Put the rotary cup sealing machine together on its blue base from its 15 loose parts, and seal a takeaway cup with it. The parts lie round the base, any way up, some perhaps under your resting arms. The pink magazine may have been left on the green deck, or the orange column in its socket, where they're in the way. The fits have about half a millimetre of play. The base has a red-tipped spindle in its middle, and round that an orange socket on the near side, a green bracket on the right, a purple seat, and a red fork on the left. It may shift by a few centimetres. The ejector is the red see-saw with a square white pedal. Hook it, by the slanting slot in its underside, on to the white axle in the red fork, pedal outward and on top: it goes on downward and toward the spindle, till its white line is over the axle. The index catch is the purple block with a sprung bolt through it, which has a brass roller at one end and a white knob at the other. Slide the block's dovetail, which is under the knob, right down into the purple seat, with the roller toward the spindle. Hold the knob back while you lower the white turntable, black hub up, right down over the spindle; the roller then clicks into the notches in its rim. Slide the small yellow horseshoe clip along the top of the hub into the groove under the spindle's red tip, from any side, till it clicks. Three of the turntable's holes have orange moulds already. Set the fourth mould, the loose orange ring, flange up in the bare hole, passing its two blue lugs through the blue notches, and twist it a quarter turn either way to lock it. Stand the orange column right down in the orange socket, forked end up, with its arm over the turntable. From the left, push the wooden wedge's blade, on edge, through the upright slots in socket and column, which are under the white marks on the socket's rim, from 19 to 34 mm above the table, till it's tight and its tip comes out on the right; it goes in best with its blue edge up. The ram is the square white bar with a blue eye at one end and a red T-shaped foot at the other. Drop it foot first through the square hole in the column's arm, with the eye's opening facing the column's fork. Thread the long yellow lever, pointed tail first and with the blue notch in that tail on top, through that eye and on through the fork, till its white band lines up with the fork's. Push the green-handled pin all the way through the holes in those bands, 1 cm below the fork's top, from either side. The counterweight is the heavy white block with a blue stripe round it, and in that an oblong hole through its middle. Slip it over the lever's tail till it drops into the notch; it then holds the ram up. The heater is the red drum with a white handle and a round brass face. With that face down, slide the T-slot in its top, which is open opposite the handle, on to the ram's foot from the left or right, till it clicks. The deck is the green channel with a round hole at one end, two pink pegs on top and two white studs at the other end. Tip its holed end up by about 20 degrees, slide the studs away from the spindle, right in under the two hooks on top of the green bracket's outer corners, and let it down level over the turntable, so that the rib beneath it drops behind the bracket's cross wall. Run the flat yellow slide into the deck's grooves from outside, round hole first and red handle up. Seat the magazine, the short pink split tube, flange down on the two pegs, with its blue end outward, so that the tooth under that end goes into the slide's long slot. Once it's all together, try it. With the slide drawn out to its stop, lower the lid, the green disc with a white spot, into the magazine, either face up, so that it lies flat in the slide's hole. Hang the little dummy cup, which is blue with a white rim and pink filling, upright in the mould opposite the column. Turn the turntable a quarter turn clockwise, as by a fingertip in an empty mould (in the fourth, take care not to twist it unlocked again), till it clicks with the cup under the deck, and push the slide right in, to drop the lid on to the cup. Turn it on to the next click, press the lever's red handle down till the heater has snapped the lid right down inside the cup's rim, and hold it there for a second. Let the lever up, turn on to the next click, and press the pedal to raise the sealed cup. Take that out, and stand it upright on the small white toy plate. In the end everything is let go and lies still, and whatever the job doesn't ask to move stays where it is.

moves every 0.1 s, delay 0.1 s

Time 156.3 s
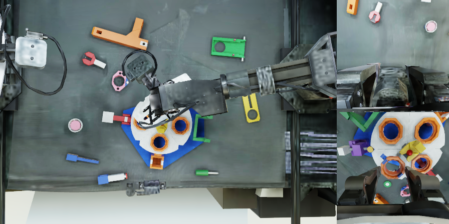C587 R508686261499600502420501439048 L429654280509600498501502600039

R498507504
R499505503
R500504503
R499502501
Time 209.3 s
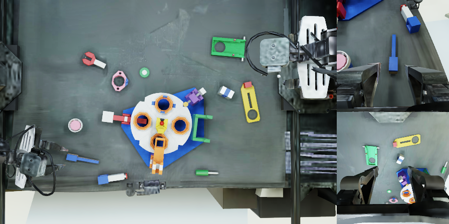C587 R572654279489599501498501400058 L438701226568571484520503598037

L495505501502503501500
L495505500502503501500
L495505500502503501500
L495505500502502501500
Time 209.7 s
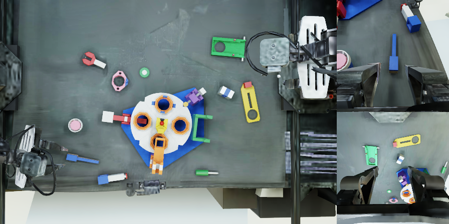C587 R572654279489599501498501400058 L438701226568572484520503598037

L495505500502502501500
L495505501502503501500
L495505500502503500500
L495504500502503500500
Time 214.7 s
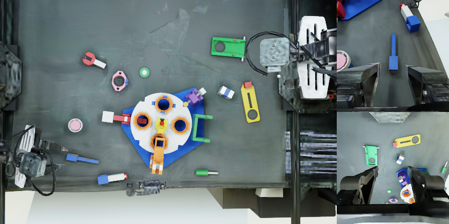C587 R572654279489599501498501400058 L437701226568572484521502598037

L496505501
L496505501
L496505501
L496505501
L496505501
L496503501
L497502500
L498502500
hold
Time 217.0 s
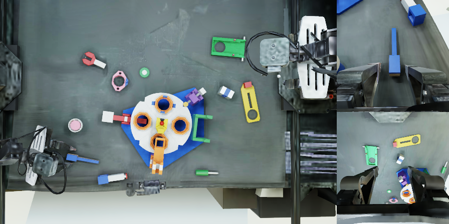C587 R572654279489599501498501400058 L441710226567573484524500597037

L508501497
L505500499
L503500500
L504500500
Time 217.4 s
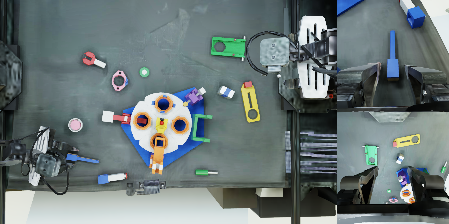C587 R572654279489599501498501400058 L443710225567572483524501597037

L503500500
L503500500
L504500499
L504500500
L503500500
L503500500
L503500500
L503500500
L503500500
L503500501
L503500501
L503500500
L502500500
L502500501
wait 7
L501500500500499500463
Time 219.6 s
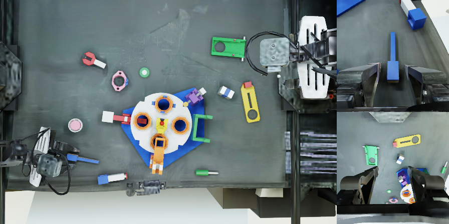C587 R572654279489599501498501400058 L443710225567572483523501597037

L501500500500499500463
L499500499500501500477
L498500497500502500486
L498500498500501500486
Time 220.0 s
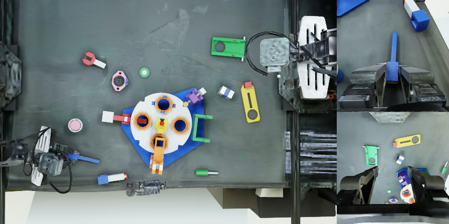C587 R572654279489599501498501400058 L444710226568572485521501598015

L498500497500501500486
L498500498
L498500498
L498500497
L498500497
L498500497
L497500498
L498500497
L498500497
L498500497
L498500498
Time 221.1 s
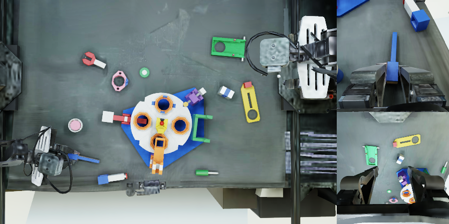C587 R572654279489599501498501400058 L444710226567572485521501598015

L498500497
L498500497
L498500497
L498500497
L501487498
L503474499500500500490
L519472497498498498490
L533478494496496496490
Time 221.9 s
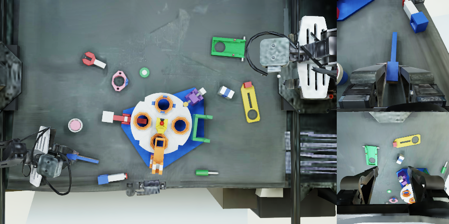C587 R572654279489599501498501400058 L445705225567573486522499598015

L528487495497497497490
L530495496499499496490
L533499495499500496490
L537500497499498496490
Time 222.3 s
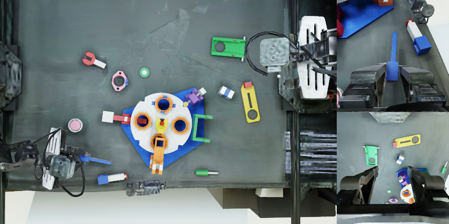C587 R572654279489599501498501400058 L455704225569571487518501598015

L527498497499499497490
L522498497499499497490
L520498497
L520498499
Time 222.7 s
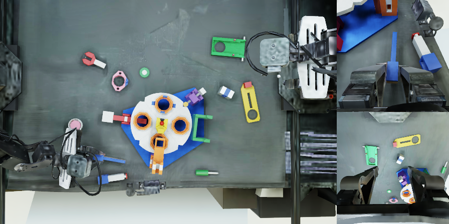C587 R572654279489599501498501400058 L464705225571569488516500599015

L517498499499500497490
L514497499
L512496497
L512496498
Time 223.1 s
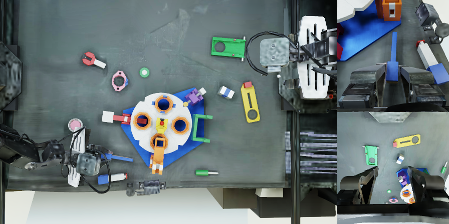C587 R572654279489599501498501400058 L469706226572569489516500599015

L511496497
L512496498499499498490
L510495497
L507495497
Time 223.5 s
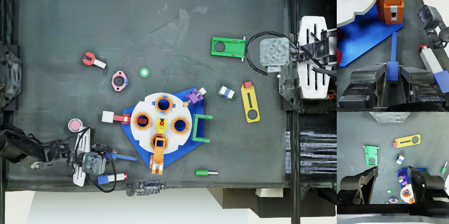C587 R572654279489599501498501400058 L472707226572569489515500599015

L504494497
L503494496
L503494497
L503494497
L503494497
L502494497
L502494497
L502494497
L503494496
L503494496
L502494497
L501495498
L501495498
L501495498
L501495498
L501495498
L501495497
L501495498
L501495498
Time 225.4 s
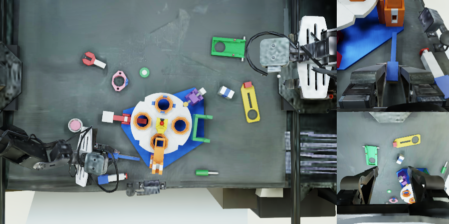C587 R572654279489599501498501400058 L473707226572568489514500599015

L501496498
L501496498
L501496498
L501496498
L501496498
L500497498
L500498499
L500498499
L500498499
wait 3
L502500498
L504500499
L506500498499499500490
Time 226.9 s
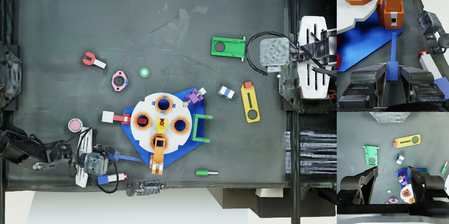C587 R572654279489599501498501400058 L473706226573567489515501599015

L507502499
L507503501
L507505502
L505505503
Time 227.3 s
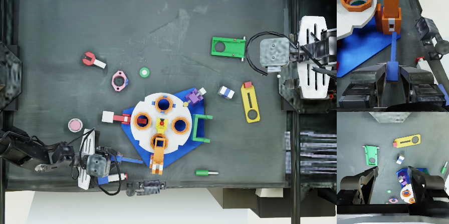C587 R572654279489599501498501400058 L475705224574566488514502599015

L503505502
L501506503
L500506503
L500506503
